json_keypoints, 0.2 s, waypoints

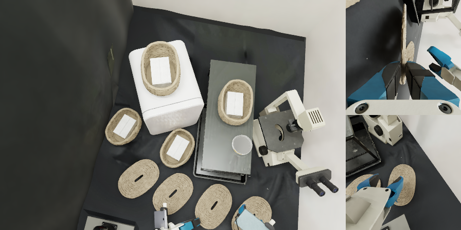R 206 -409 116, 52 -37 -77, -51 -86 7, 73. L 140 -171 79, 45 -82 -36, 19 -30 93, 6. Camera 306 -25 1232, 28 4 -96, 16 -99 0
{"right": {"points": [143.0, -364.2, 207.5, 229.6, -368.9, 112.3, 182.2, -449.1, 119.0]}, "left": {"points": [85.9, -73.5, 122.0, 143.0, -175.4, 91.2, 137.9, -167.4, 66.7]}}

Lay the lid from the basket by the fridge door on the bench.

{"right": {"points": [143.0, -364.3, 207.4, 229.4, -369.3, 112.3, 182.5, -448.7, 118.8]}, "left": {"points": [82.2, -70.6, 102.6, 136.3, -170.6, 62.7, 132.0, -163.0, 43.4]}}
